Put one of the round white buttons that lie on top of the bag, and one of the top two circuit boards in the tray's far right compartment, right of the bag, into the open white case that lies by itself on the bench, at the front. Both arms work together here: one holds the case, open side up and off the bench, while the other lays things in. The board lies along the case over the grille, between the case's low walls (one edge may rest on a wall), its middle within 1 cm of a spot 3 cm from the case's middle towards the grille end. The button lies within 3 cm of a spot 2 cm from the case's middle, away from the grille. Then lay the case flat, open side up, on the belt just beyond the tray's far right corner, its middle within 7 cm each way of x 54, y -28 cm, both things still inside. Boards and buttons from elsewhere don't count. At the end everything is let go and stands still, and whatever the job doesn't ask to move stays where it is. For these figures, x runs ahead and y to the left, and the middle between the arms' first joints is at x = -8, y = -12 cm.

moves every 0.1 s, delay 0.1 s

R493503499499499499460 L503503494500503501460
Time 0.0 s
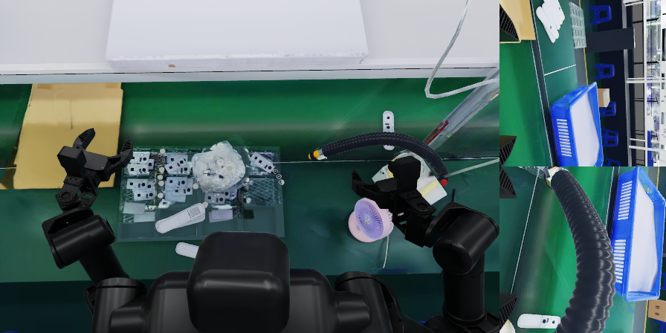C569 R575734343479559578597501525095e610730235 L405729367523525594597503476095e417761249

R485506497498499498460 L506506489499507502460
R465513493495496497460e517473496 L512514474498514505460
R450519490493494495469e523463504 L517520463497520507460
R443525486491493494485 L517527457496522508460e472486449
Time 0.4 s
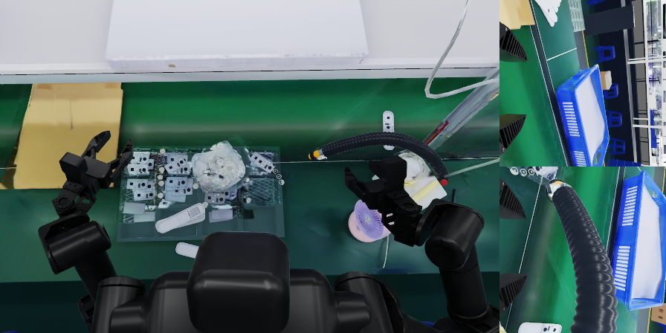C569 R566737342479562575596499527056e614724236 L410732361536527589592507460054e414760242

R442525486492493494493 L517527457496522508469e472482453
R443524487492493494500 L516528456495522508482
R443524486491493494500 L518527457495522507493
R446527490490493493500 L517526457496522507500
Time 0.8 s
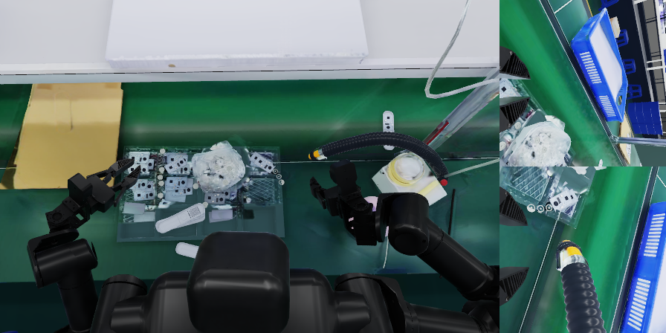C569 R543745337479571567594495535046e621701251 L420742344560536571572513432020e405754225

R449531493488492490500e453358612 L518526457496523507500
R445537502485489488500e426399618 L518525457496523508500
R439539510484486488500e413441609 L520525457496523508500
R451535523485486488500e419471579 L521525457496523507500
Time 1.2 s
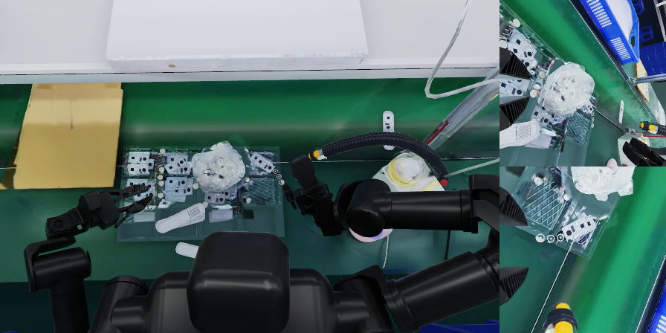C569 R525756336483583553589490545046e607658285 L429751326576546546544516412019e400748216

R466529532486488489500 L520525457496523507500
R476526538486489489500 L520525457496523507500
R478525539486489489500 L521525457496523507500e474476495
R486521538486489488500 L520531458496523507500e471474498
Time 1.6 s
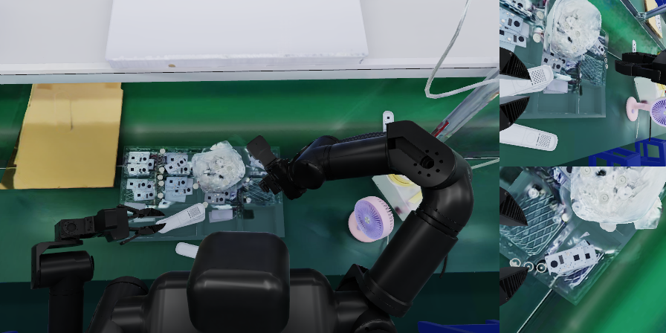C569 R512769346490595530576488563046e576652308 L438761310581556518512514402019e394742212

R492518537485489487500 L519538458496522507500
R498513534487490488500e451531522 L516539465496518505500
R500511529490492490500e463537518 L513536472496514504500e484488508
R499508517492496495500 L508526482498509502500e484487509
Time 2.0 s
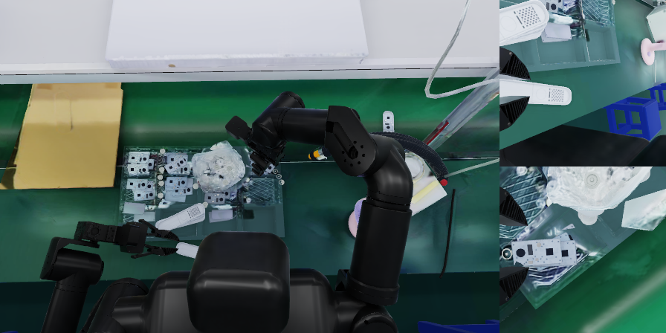C569 R510775358505599510562489577046e552659317 L446775295577563493483510402019e386735213

R496505510495497497500 L505517487498506501500
R499502506 L502509494499503501500
R500501502e502509503 L501503498
Re505507502
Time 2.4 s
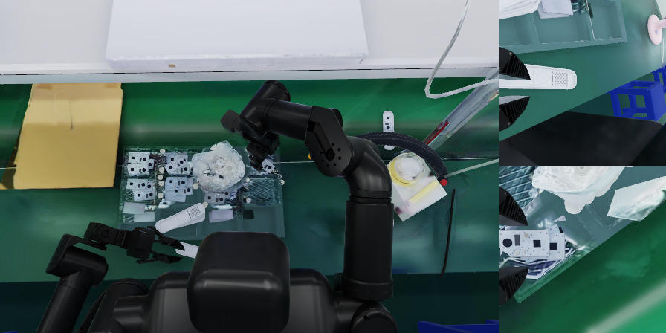C569 R509777362509599504559491580046e545665319 L447781291575565486476507403019e383732215

hold
hold
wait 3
R499502500499500500500 L499502500
R499503500498500500500 L499504500
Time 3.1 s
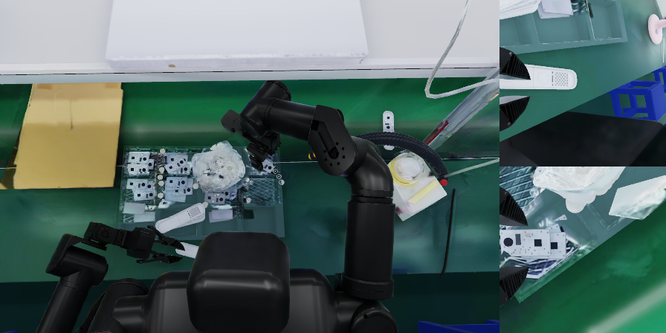C569 R509777362509600504559492580046e546667320 L447781291575565486476508403018e382732215

R499505499497500500500 L498506500
R500504499497500500500e503517504 L498505500e495495503
R500504499497500500500e504519504 L498505500e494495504
R497505498496501501500 L498505498
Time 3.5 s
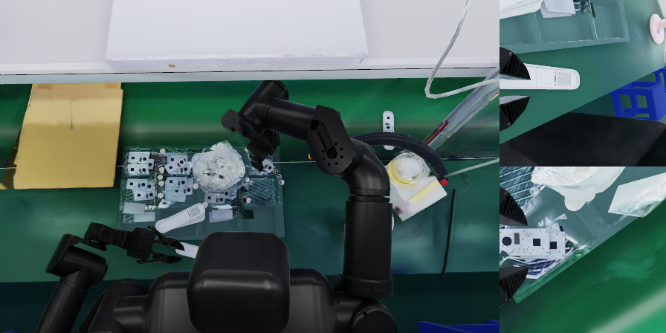C569 R509778362510600500559494581046e545670321 L447783291575565487476508403018e382732215

R497505498496501501500 L498506499
R499504499 L498505500
R500504500498500500500 L499505500
R500504499 L499505500500501500500
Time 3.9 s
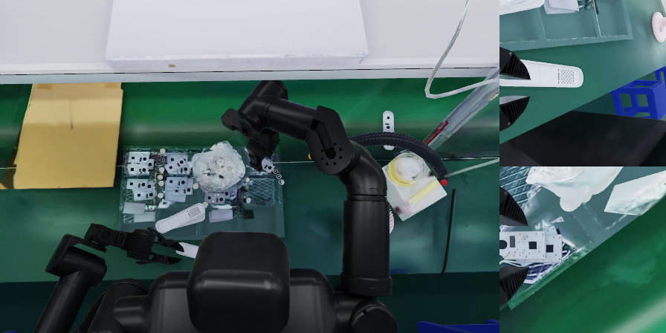C569 R508780362508600496560498580046e545674321 L446785291575565486476508403018e381731215

R500505499498500499500e497512502 L498506500
R501505499497500499500e498512502 L498505501
R497505498 L499505500
R498504499 L500505501
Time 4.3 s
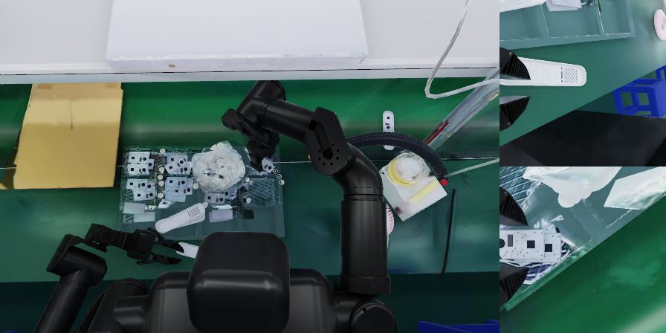C569 R509781362509599493560500580046e543677322 L446786291575565485475508404018e381732216

R499505498 L500505501
R500504499 L499505501
R500505499 L499504500
R500505499 L500504500
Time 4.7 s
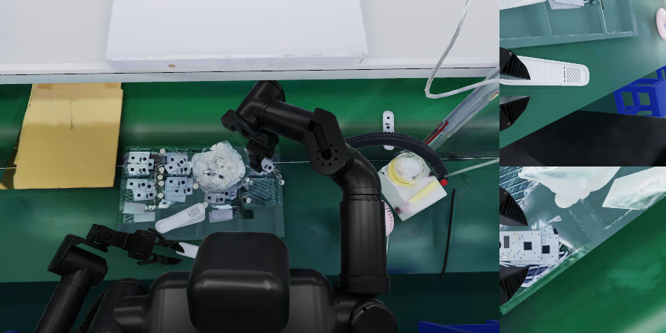C569 R508783362509599493560500580046e543678322 L446788291575565485474508404018e381732216

R500500500 L500500500
R500500500 L500500500
hold
hold
